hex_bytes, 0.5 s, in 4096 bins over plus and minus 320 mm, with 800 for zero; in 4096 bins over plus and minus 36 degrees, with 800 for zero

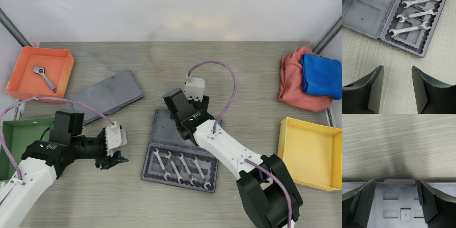R 61 824 333, 13 73 67, 99 -2 -17, 65. L -141 737 170, 80 58 14, 21 -5 -98, 45. Camera 863, 0 93 37, 100 0 0

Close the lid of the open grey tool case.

7F88028097FD7F97F767E8008008008057FA80185B
